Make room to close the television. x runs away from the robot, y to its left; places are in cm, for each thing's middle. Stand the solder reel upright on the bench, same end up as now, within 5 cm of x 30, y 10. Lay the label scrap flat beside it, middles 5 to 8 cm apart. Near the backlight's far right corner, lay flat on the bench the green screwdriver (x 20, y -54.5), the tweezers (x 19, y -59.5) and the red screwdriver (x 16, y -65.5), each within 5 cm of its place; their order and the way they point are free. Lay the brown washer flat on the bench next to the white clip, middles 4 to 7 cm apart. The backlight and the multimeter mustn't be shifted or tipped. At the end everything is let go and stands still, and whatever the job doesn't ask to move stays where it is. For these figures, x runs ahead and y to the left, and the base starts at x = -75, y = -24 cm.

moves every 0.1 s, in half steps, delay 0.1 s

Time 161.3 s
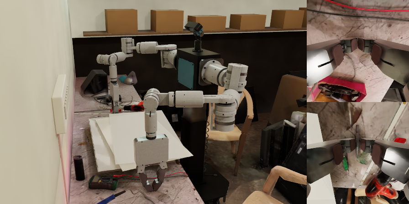C520 R428717761500600500472500596025e448607840 L500718540501600500597499525015e580608545 E500545

R500500500500500500508
hold
hold
R500500500500500500506
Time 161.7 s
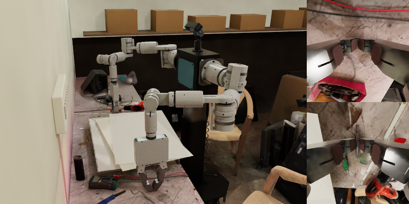C520 R428717761500600500472500596029e448607840 L500718540501600500597499525015e580608545 E500545

hold
hold
R500500500500500500506
hold
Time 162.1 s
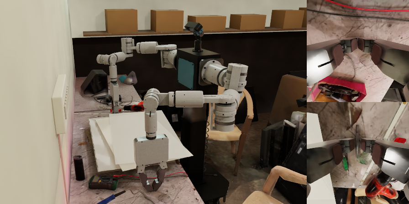C520 R428717761500600500472500596028e448607840 L500718540501600500597499525015e580608545 E500545

hold
R500502500500500500505
hold
hold
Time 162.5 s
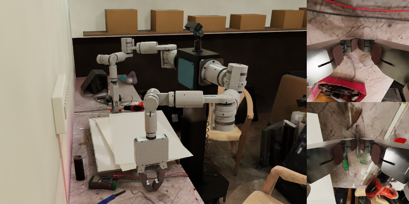C520 R428717761500600500472500596027e448607840 L500718540501600500597499525015e580608545 E500545

R499500502500500500505
hold
hold
R500500500500500500505
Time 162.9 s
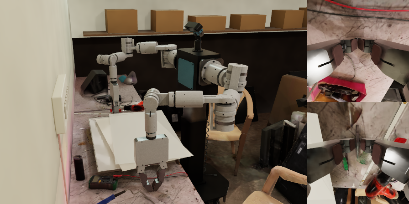C520 R428717761500600500472500596031e448607840 L500718540501600500597499525015e580608545 E500545

hold
R500500500500500500505
hold
hold
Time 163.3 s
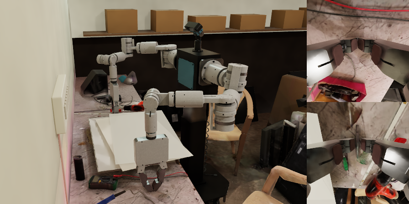C520 R428717761500600500472500596027e448607840 L500718540501600500597499525015e580608545 E500545

R500500500500500500505
R500502500
hold
R500502500500500500507
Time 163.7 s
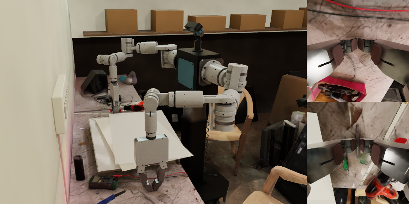C520 R428717761500600500472500596026e448607840 L500718540501600500597499525015e580608545 E500545

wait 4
R500504500
hold
hold
hold
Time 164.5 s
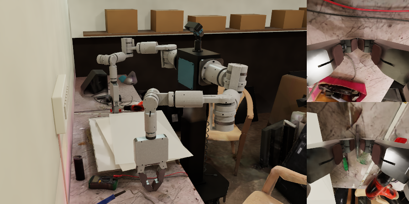C520 R428717761500600500472500596029e449607841 L500718541501600500597499525015e580608545 E500545

hold
hold
R502502501500500500493
R502502501500500500493
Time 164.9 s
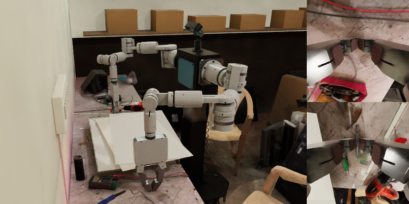C520 R428717762500600500472500596024e449607841 L499718541501600500597499524015e579608545 E500545

B500500506
R500502500 B500500507
B500500506
hold
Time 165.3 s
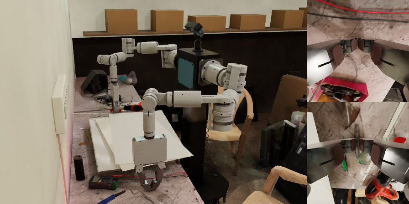C520 R428718762499600500473500596021e450607842 L499718541501600500597499524015e578608545 E500545

hold
hold
B500500508
B500500508
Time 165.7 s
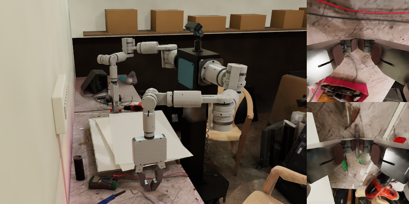C520 R428718763499600499473500596021e450607842 L498718541501600500597499524015e578608545 E500545

B500500507
hold
hold
hold
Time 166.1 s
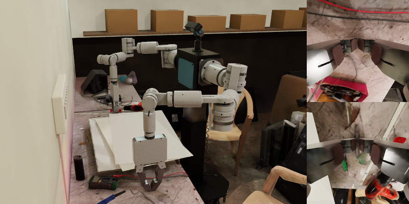C520 R428718762500600500473500596021e449607842 L499718541501600500597499524015e578608545 E500545

hold
R500502500500500500493
R500502500500500500493
R502504501500500500506
hold
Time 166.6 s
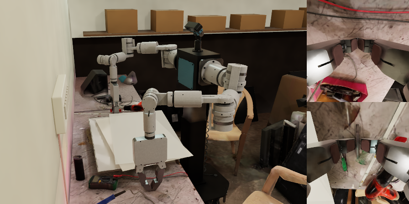C520 R428718763500600500473500596016e449607842 L499718541501600500597499524015e579608545 E500545

hold
hold
hold
hold
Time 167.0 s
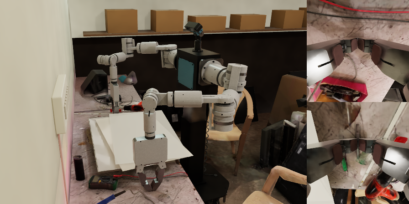C520 R428718762500600500473500596014e449607841 L499718541501600500597499524015e579608545 E500545

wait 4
R500498500
R500496500
R500494500
R500492500
R498490499
R498490499
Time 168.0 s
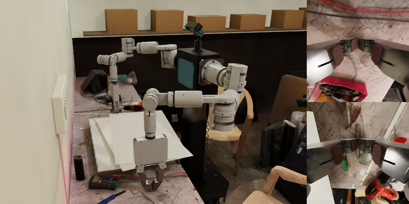C520 R428718762499600500472500596015e449607841 L499718541501600500597499524015e579608545 E500545

R500490500
R500490500
R498494499
hold
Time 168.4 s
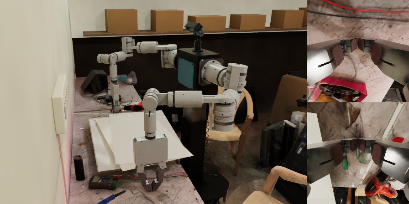C520 R428716762500600500472500596015e449606841 L499718541501600500597499525015e579608545 E500545

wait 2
R487498499
R477496499
R475496498
R475498498
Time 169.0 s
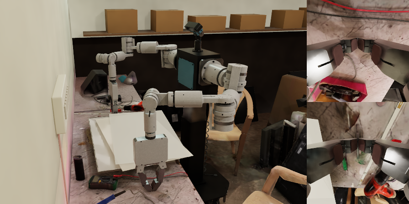C520 R426715762500600500472500596015e449606841 L500718541501600500597499525015e579608545 E500545

R473498498
R473496498
R484498498
R484498498
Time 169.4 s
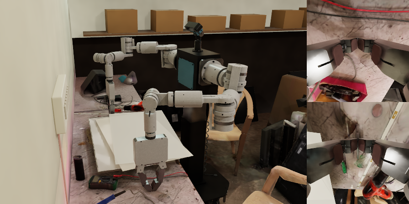C520 R420715762500600500472500596015e448606839 L500718541501600500597499525015e579608545 E500545

R476498497
R472498495
R478498495499502502500
R476500495
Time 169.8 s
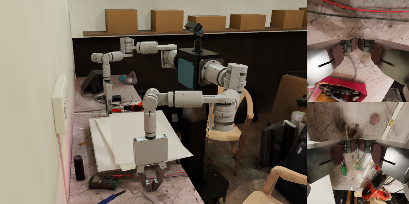C520 R416715762500600500472500596015e448606837 L500718541501600500597499525015e579608545 E500545

R474500494
R473500493499500502500
R473500493500500504500
R473500493
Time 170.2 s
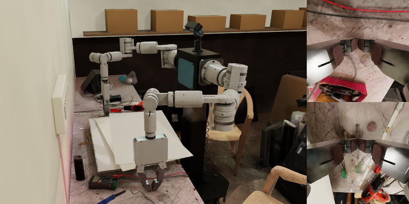C520 R410715761498600500473499596015e447606834 L500718541501600500597499525015e579608545 E500545

R481500494
R480500496499502502500
R474500494
R473500493499500502500
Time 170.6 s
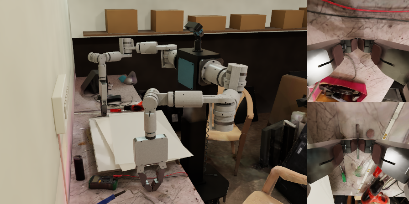C520 R405715760497600500474499596015e447606832 L500718541501600500597499525015e579608545 E500545

R473500491
R473500493498500504500
R479500494
R478500495
